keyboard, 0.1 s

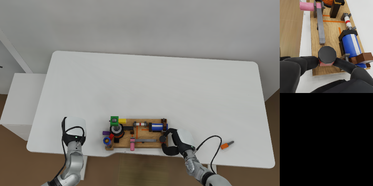R 115 1134 329, -67 71 23, 13 -19 97, 24, tips -11 91 190, -11 131 193, -17 98 120, -37 101 116, -58 103 121. L -281 1024 337, -37 86 34, 17 -30 94, 34, tips -6 79 199, -5 128 203, 5 92 124, 26 97 121, 46 101 126. Camera 1193, 0 89 45, 100 0 0

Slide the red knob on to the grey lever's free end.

R> x24 L> z5
